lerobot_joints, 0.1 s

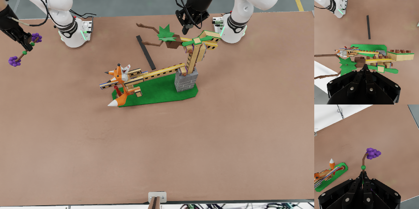R joints -22 -45 18 -138 14 103 13, 370 -504 415, 15 -1 -99, -38 -92 -4, 7. L joints -51 -16 5 -110 -5 108 121, 360 135 475, 7 -24 -97, -24 94 -25, 1. Camera 867 30 1046, -34 -1 -94, 2 100 -2
{"right_j1.pos": -21.7, "right_j2.pos": -44.6, "right_j3.pos": 17.8, "right_j4.pos": -137.6, "right_j5.pos": 13.9, "right_j6.pos": 103.0, "right_j7.pos": 13.2, "right_grip.pos": 7, "left_j1.pos": -51.2, "left_j2.pos": -15.6, "left_j3.pos": 4.7, "left_j4.pos": -110.2, "left_j5.pos": -5.2, "left_j6.pos": 107.7, "left_j7.pos": 120.6, "left_grip.pos": 1}

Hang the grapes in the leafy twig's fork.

{"right_j1.pos": -17.0, "right_j2.pos": -44.3, "right_j3.pos": 17.7, "right_j4.pos": -131.7, "right_j5.pos": 22.6, "right_j6.pos": 98.4, "right_j7.pos": 15.3, "right_grip.pos": 0, "left_j1.pos": -51.2, "left_j2.pos": -15.6, "left_j3.pos": 4.7, "left_j4.pos": -110.2, "left_j5.pos": -5.2, "left_j6.pos": 107.7, "left_j7.pos": 120.6, "left_grip.pos": 0}
